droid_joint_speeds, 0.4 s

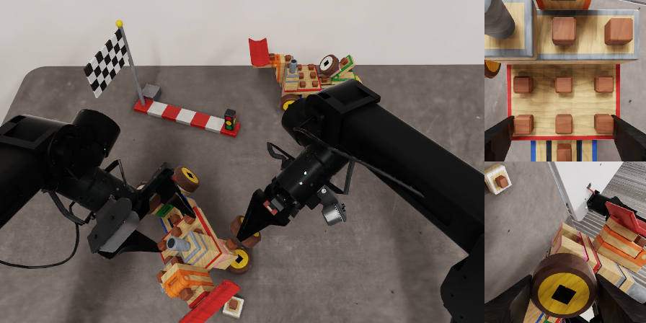R joints 26 112 101 -86 -54 150, 260 -26 197, -43 70 -57, -57 28 77, 51. L joints -19 96 82 -69 42 138, 274 94 177, -14 -67 -73, -42 71 -57, 77. Camera 19 -5 714, 58 -3 -81, -4 -100 0

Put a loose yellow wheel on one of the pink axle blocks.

[0.00, 0.00, 0.00, 0.00, 0.00, 0.00, 0.56, 0.00, 0.00, 0.00, 0.00, 0.00, 0.00, 0.27]
